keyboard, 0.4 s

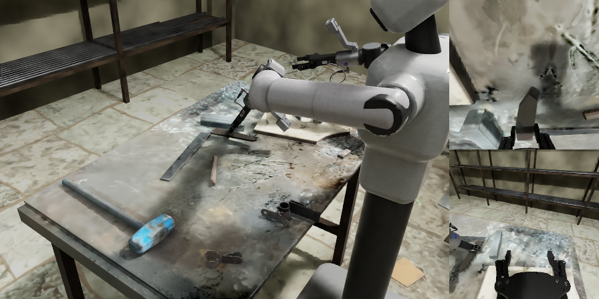R 270 561 1475, -90 25 35, 35 -2 94, 70. L 22 755 1310, -47 87 18, -36 0 -93, 36. Camera 796, 0 54 84, 100 0 0

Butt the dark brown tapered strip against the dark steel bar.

L> a1 f5 w2 x36
